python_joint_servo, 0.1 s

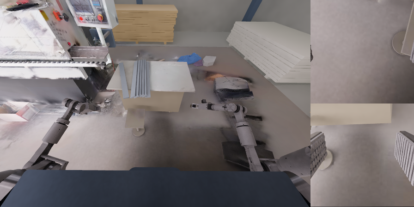R joints -88 93 111 -100 34 65 -6, 621 -333 109, 63 25 -74, 8 -96 -25, 62. L joints 66 95 -93 -86 3 82 -34, 566 505 96, 46 15 -88, 31 -95 0, 81. Torso joints 103. Base. Head 0 49. Camera 59 1 793, 65 0 -76, 1 -100 1
right.servo_j([-1.539, 1.622, 1.933, -1.749, 0.600, 1.126, -0.098])
right.gripper.move(0.062)
left.servo_j([1.149, 1.659, -1.623, -1.508, 0.053, 1.427, -0.591])
left.gripper.move(0.081)
torso.move(0.103)
base.move(0.000, 0.000, 0.000)
head.move(0.000, 0.848)

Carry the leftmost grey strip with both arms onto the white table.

right.gripper.move(0.064)
base.move(0.002, 0.000, 0.000)
